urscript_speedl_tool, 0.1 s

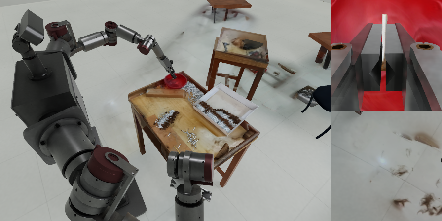R 110 767 263, 26 96 12, 89 -19 -41, 82. L 62 826 1132, 45 89 13, 55 -16 -82, 3. Camera 917, 0 73 69, 100 0 0

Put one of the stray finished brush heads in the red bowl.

speedl(in_tool([0.000, 0.000, 0.000, 0.00, 0.00, 0.00]), a=5) # right
rq_move(1) # right
speedl(in_tool([-0.009, -0.053, 0.020, 0.10, -0.04, -0.05]), a=5) # left
rq_move(255) # left
